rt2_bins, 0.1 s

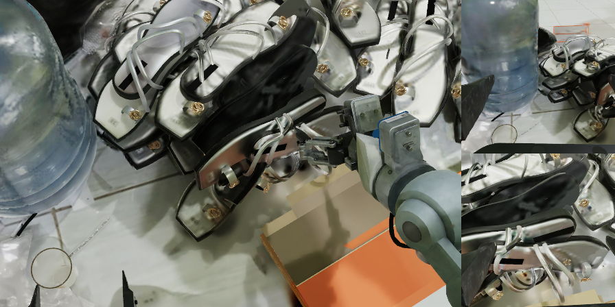R 436 -187 227, 73 9 -67, 4 -99 -10, 101. L 292 202 364, 94 -16 -29, -16 -99 2, 101. Camera 114 73 1185, 31 -11 -94, -32 -95 0

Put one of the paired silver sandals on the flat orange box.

0 137 136 133 134 135 119 0 128 128 128 128 128 128 0
